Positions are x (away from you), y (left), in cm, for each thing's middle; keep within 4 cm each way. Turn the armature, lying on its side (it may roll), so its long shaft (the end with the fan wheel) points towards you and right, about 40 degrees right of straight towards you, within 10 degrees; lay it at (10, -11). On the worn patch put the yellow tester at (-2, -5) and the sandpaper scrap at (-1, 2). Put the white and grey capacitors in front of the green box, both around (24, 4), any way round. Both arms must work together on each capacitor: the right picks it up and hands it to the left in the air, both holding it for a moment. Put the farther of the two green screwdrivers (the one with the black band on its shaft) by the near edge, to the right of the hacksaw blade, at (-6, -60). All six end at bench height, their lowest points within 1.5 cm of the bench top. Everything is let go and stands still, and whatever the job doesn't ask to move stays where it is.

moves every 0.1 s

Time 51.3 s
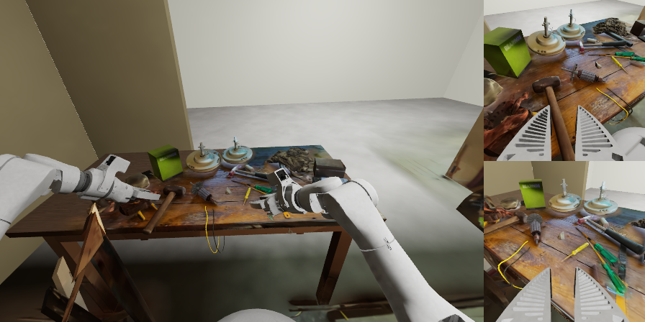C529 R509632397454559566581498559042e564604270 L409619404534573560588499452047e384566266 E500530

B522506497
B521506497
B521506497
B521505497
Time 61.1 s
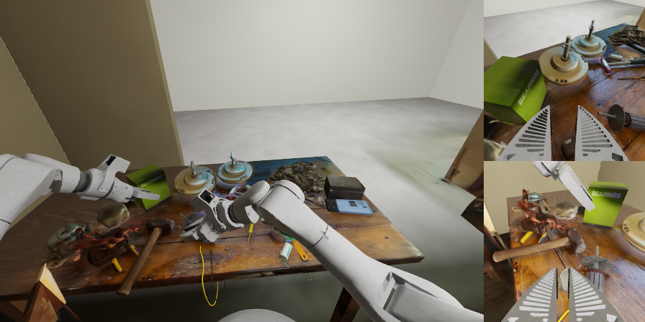C530 R448634361427562527532497595019e559600281 L411618402533573560588499452047e386566264 E500530

R474506481500485499500
R474509480499485499500
R475510482500486500500
R475511482500486500500
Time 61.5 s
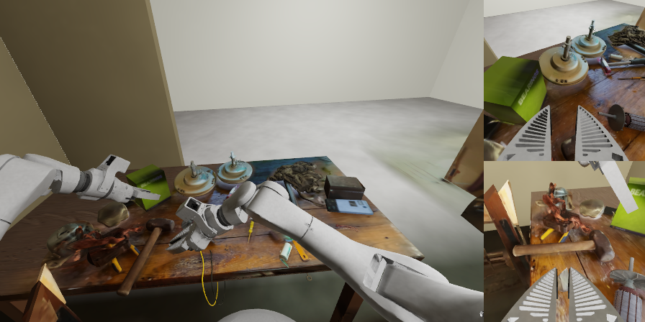C530 R438639352424564511512497599019e559596287 L411618402533573560588499452047e386566264 E500530

R474512481499486500500
R482514489500491500500
R490517495500495501500
R496517498
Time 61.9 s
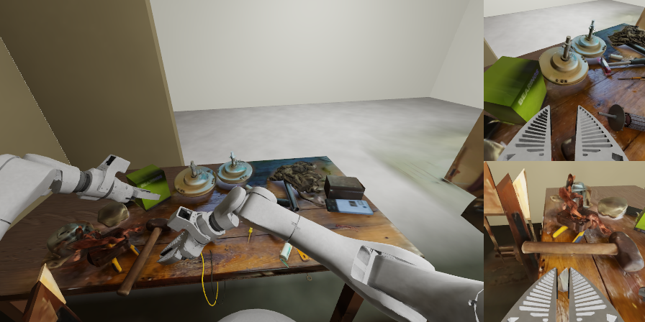C530 R432646348423564502501497600019e557595290 L411618402533573560588499452047e386566264 E500530

R498514500
R498507499500500500520
R499503499500500500520
R501497499500500501513
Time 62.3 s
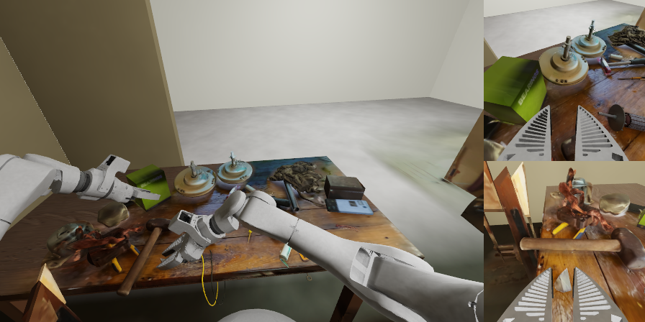C530 R432648348423563502500498600038e557595289 L411618402533573560588499452047e386566264 E500530

R503493499
R507484499500500503500
R510479498500500505500
R507487497499500504500
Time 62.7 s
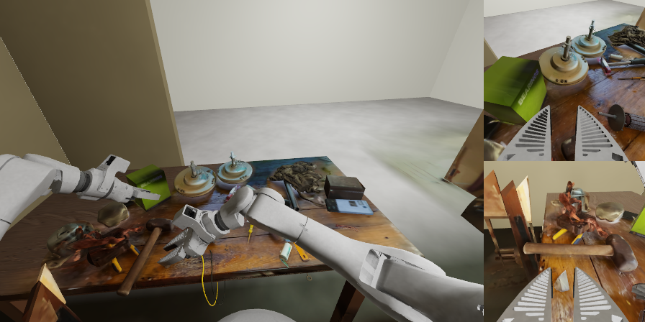C530 R435643348420560503501497600039e560596288 L411618402533573560588499452047e386566264 E500530

R502497497
R499499498
R499499498
hold
hold
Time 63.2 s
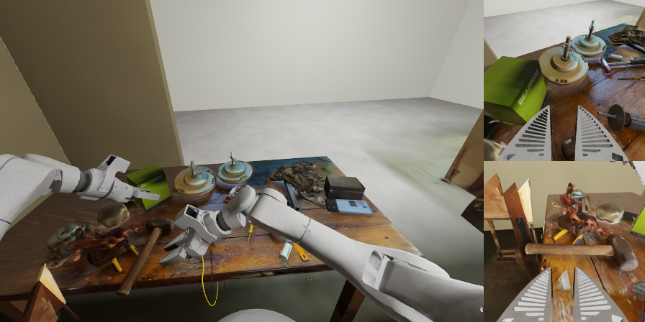C530 R435642348420559502500497600039e561596288 L411618402533573560588499452047e386566264 E500530

hold
hold
hold
R503498503500500500509
R505497505500501500508
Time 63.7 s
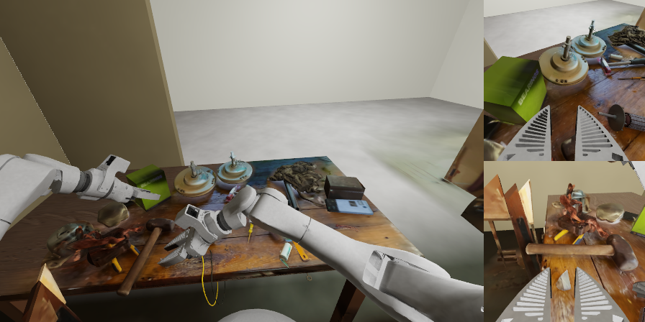C530 R435642348419559502501498600044e561596288 L411618402533573560588499452047e386566264 E500530

R510494512500503500505
R515491516499505500500
R521491521498506500500
R523491523498507500500
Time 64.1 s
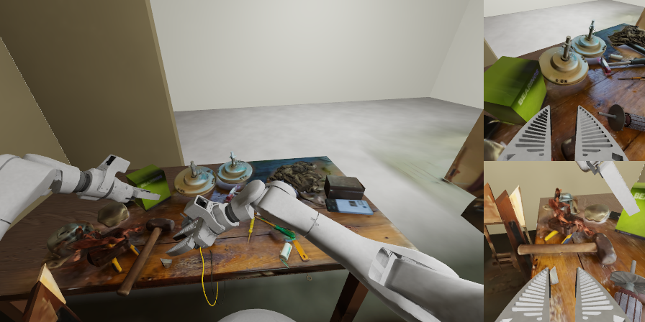C530 R441638356419558506507499600047e564596289 L411618402533573560588499452047e386566264 E500530

R524491524499507500500
R524491523499507500500
R525491524498507500500 L503501499500500500485
R525490524498507500500 L506502499501499500485
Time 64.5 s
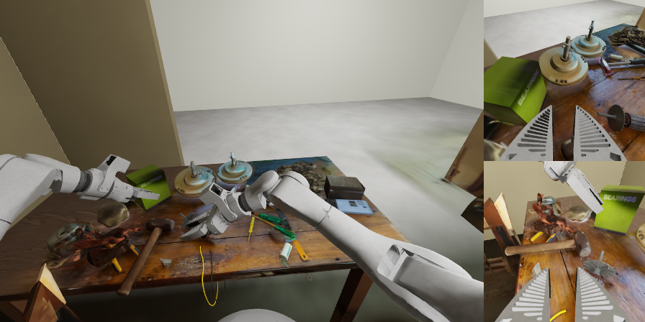C530 R451634365420558513517502599047e567595290 L412618402533572561588499453035e387566264 E500530

R525491524498507500500 L515504497501498499494
R524491524498507500500 L524508494501498499500
R524494525498507500500 L531509492501498499500
R525496526499507500500 L535510490502498499500e511521490
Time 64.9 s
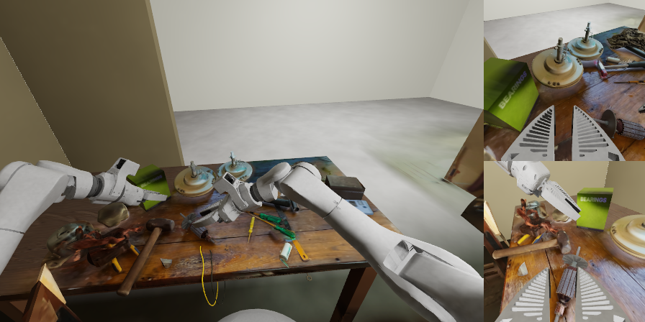C530 R460630375420558519526504596047e569594291 L421620401532571563590500455032e390573262 E500530

R526499526499507500500 L536511490502497499500e513523490
R527501526498507500500 L537512489501498498500
R527503527498508500500 L539510490501498498500
R526502527498508501500 L539510490502498498500
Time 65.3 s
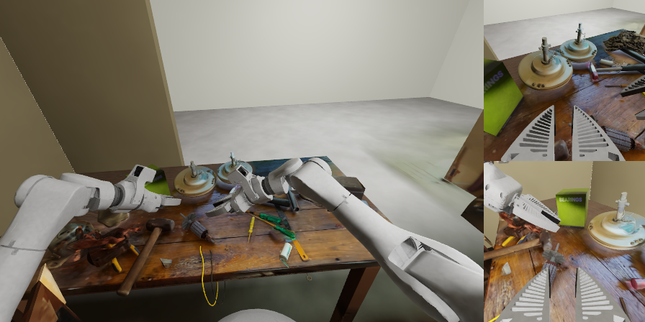C530 R470630386422557526536507593047e570593293 L434623398530568567591500459032e396582259 E500530

R526501526498508501500 L537509490502497499500
R526502526498508500500 L537510490502497499500
R526502526498507500500 L537509491502497498500
R526501527498507500500 L536509491502497498500
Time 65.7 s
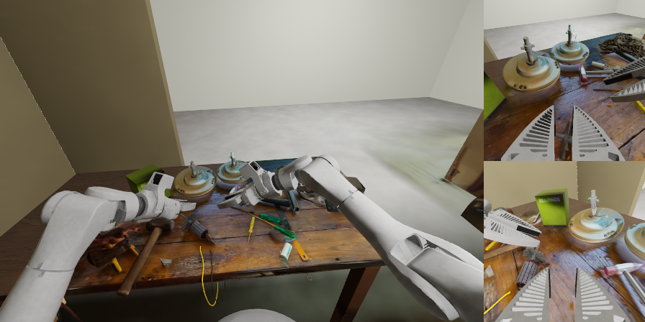C530 R480631396424557532545510589047e571592294 L448626396528565570593500463032e406591256 E500530

R526499528498508500500 L536508490502497498500e522517491
R525498528499508501500 L536508490502497498500e521515491
R525499528499507501500 L536508490501498499500
R525499527498507501500 L537507491502498498500
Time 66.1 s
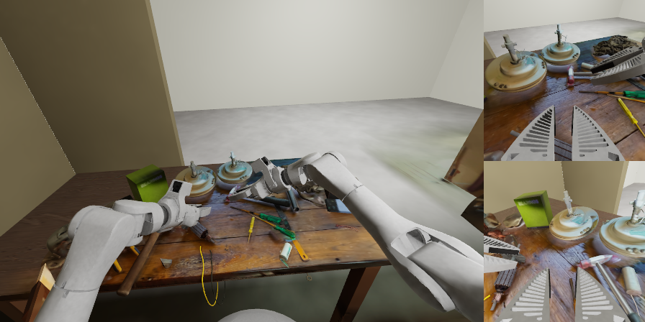C530 R490631406427557538554513583047e571590297 L462629393526563573594500466032e415598253 E500530

R525497528499507500500 L535507492502497499500
R524497528499507500500 L535508491502497499500
R524500528499508501500 L535506492502497498500
R524501529499508501500 L534506492502497498500
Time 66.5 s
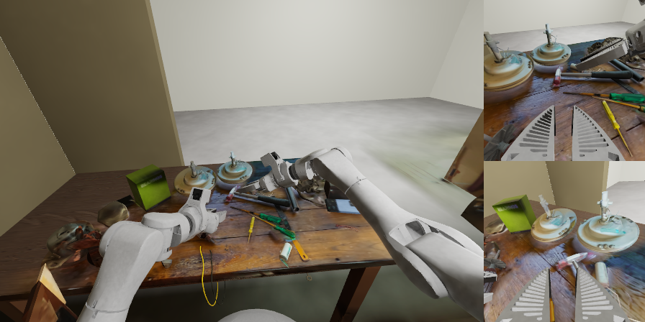C530 R500632417431558544562515577047e571587300 L476632390524561576595500469032e425603250 E500530

R522507526499507501500 L534507492502497498500
R522509527499507500500 L533507492503496499500
R522512526499506500500 L533509491502496499500
R521510525499506500500 L530509491501497498500
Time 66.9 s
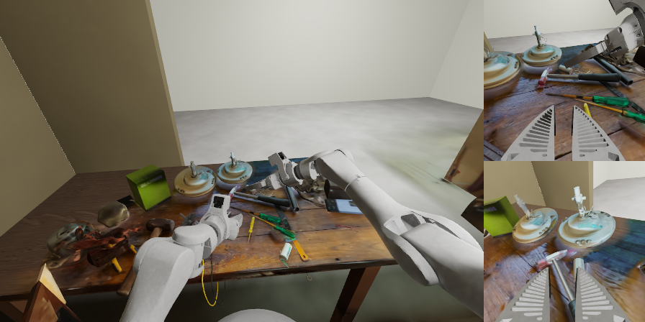C530 R508637426434558548568518571047e569584304 L490634388522557579596500473032e435606246 E500530

R515506518500504500500 L519506495
R509503512500503500500 L515506496501498500500
R507502509 L514506496
R506502508 L514506495501498499500
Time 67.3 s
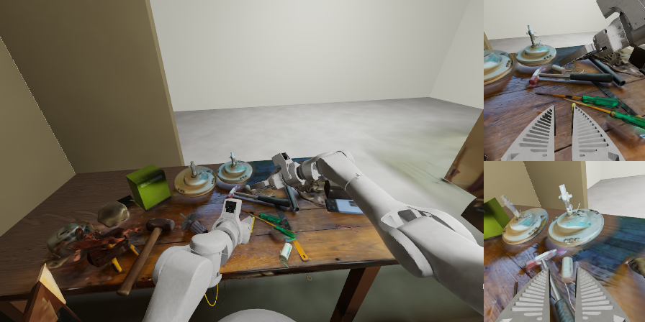C530 R512639430436558550570519568047e568582306 L497635386521556580597499475032e440606244 E500530

R505501507501501499500 L510505497
R503500505 L509505497
R502500504 L505503498
R501499503 L503504498
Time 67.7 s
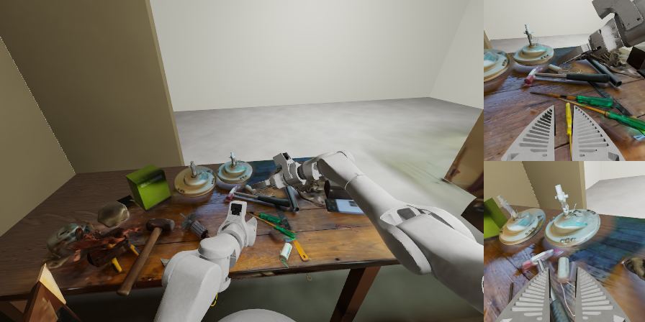C530 R513639431436558551571519568047e568581306 L500636386521555581597499476032e442607243 E500530

R500499502 L502505498
R500499502 L502506498
R500499502 L502506499
R500499502 L503506499500499500500
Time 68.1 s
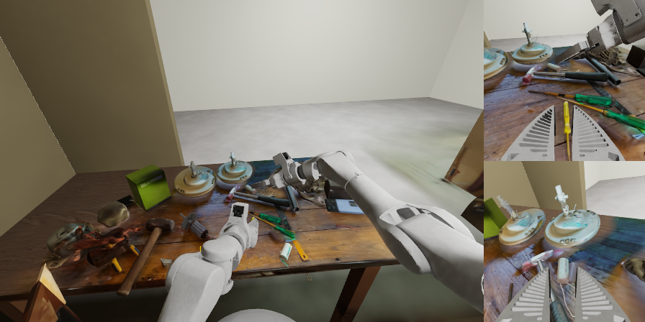C530 R513639431436558551571519568047e568581307 L501638385520555581597499476032e443607242 E500530

L503505498
L501504498
L499503499
L499502499
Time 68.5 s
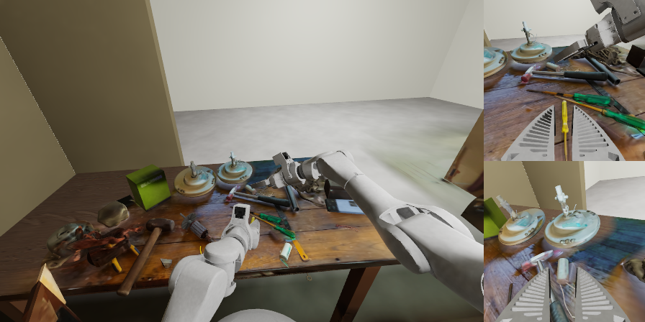C530 R513639432436558551571518568047e568581307 L502638385520555581597499477032e443607242 E500530

L499502499
L499502499
hold
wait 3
R499501499500501500494
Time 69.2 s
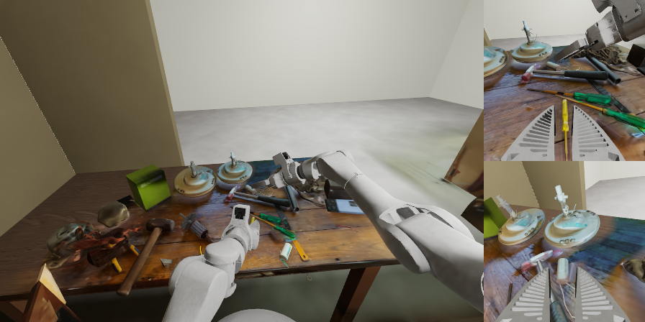C530 R513639432437558551571518568046e568581307 L502639385520555581597499477032e443607241 E500530

R499502499500501500494
R496507497499501500500 L501503503500499500500
R495512498498501499500 L502505506499499501500
R494517500496501498500 L504510510497498501500
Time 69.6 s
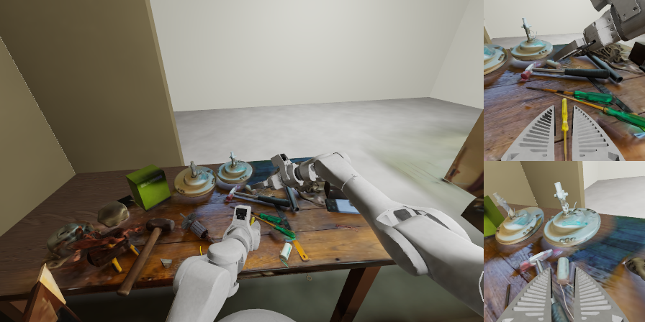C530 R511642432438559551572518567041e566581307 L502641386518557580598499478032e445607243 E500530

R493520503496500497500 L504512514496497501500
R494513505 L504511512497498500500
R494508505 L503507510
R497504502499500500460 L501503506500500500468
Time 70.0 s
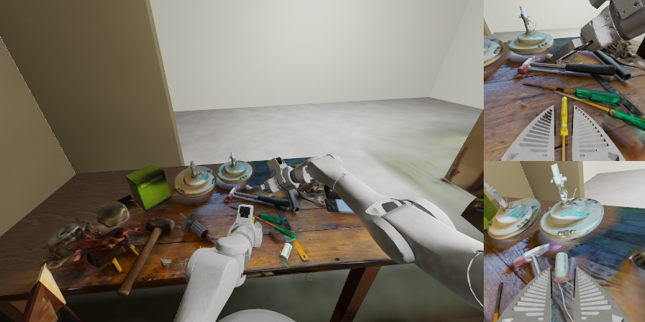C530 R510648433440562550573518566032e562578309 L503646389516560579598499481023e448607247 E500530

R498501501499500500460 L501499504500500500468
R499499500500500501476 L500499502500500500487
R499500499500500501476 L500499502500500500490
R499500499500499500476 L499499501500500500490
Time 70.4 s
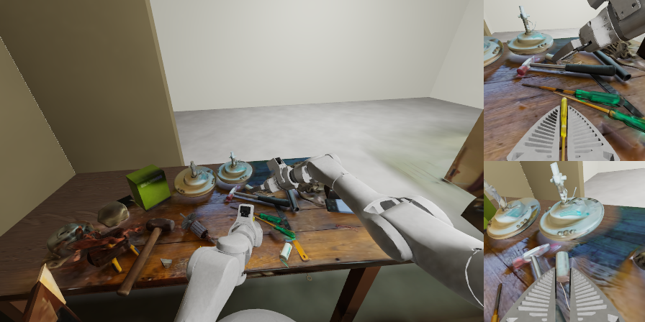C530 R509648433439562549573518566024e562577310 L504646390516560579598499481011e449607248 E500530

L499499501501500500490
R500493500500500501490 L499492501
R500487500501500501490 L500487500502500500490
R501475499502501502490 L500473500504500499490
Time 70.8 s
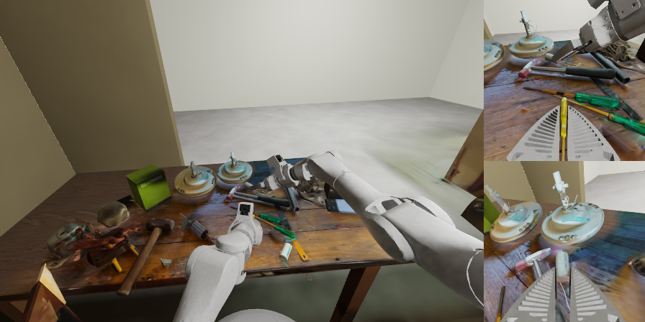C530 R509643434439561550572518567024e563578310 L504642390516558580598499481011e449607248 E500530

R500466498503501504490 L500462500505500499490
R500479497502501503490 L499475500503500499490
R501497497 L500492499
R501504497
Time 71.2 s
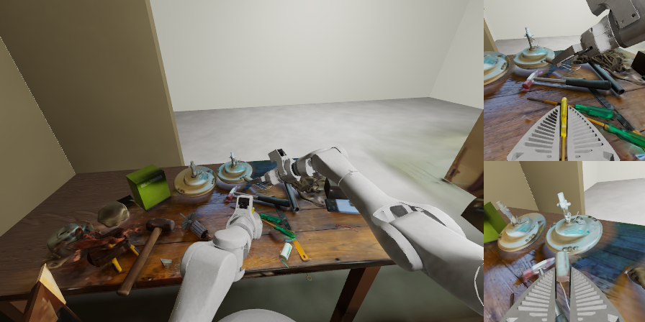C530 R509636434438558553572518567024e565580307 L503634390517555582598499481011e449607247 E500530

R500502498
R500501498
hold
hold
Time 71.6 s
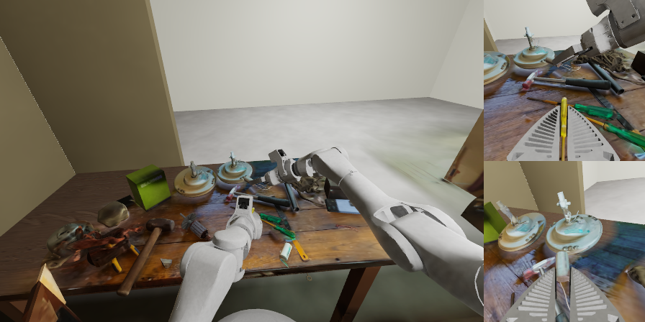C530 R509636433438558552573518566024e565581307 L503634390517555582598499481011e448607247 E500530

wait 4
R498500498500498499490 L497499499
R495499496501497499490 L493498497
R489497490503493498490 L484498491499501501490
R484495485505489498490 L477499486499502501490
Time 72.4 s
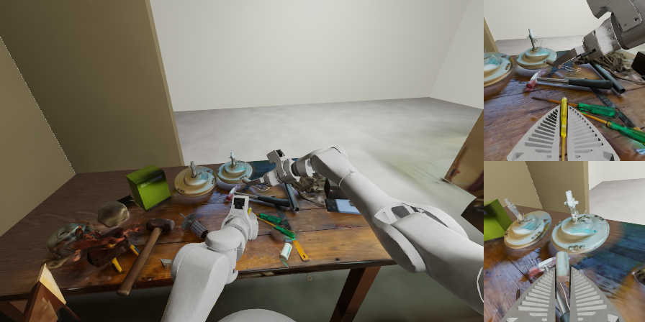C530 R506636430435558549568516571024e566581307 L499633388517555582598499480011e445607245 E500530

R481495480506486497490 L472499483499503501490
R479494478507484496490 L470501481498503500490
R477493477507483496490 L470502480
R477493477508484497490 L470502480499502501490
